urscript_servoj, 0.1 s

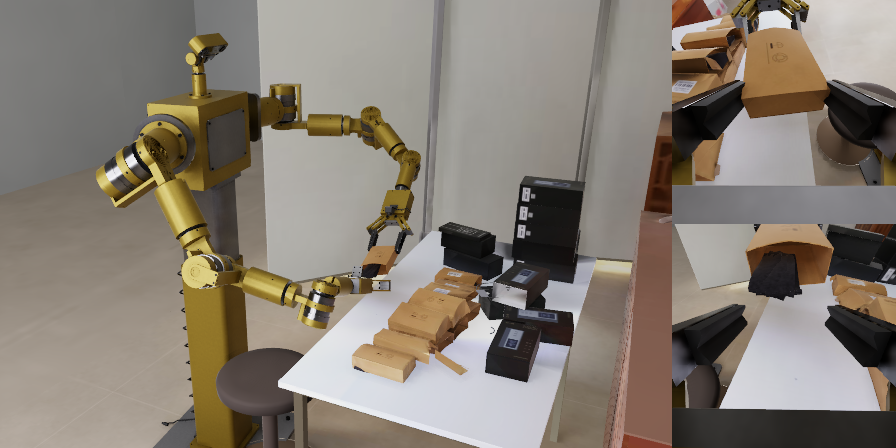R joints -56 64 87 -44 89 86 -107, 544 -114 76, 4 92 -39, 99 2 13, 80. L joints -1 61 42 -56 -5 -46 -66, 537 27 124, -1 -81 -58, -98 13 -15, 76. Camera 1022 -1741 879, -32 88 -34, 94 34 0
servoj([-0.9823, 1.1197, 1.5249, -0.7595, 1.5613, 1.4933, -1.8711]) # right
rq_move(31) # right
servoj([-0.0119, 1.0685, 0.7313, -0.9823, -0.0911, -0.7990, -1.1595]) # left
rq_move(42) # left

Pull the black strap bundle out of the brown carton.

rq_move(30) # right
servoj([-0.0197, 1.0686, 0.7341, -0.9811, -0.0925, -0.7965, -1.1719]) # left
rq_move(61) # left
